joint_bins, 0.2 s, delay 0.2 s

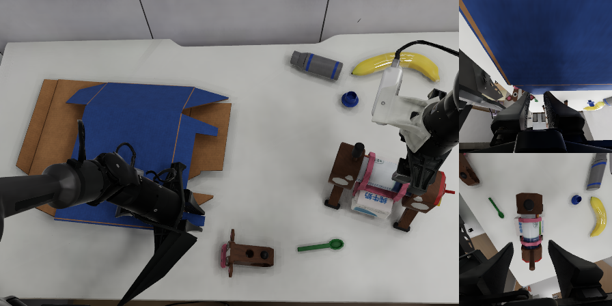R joints 4 82 -59 6 66 -67, 261 -261 195, 4 12 -99, 94 -34 0, 64. L joints -28 98 -36 -58 32 -61, 192 86 71, -6 -51 -86, 99 -11 0, 25. Camera -11 -21 851, 40 5 -92, 1 -100 -5

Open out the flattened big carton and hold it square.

128 128 128 128 128 128 164 129 126 132 129 131 134 36
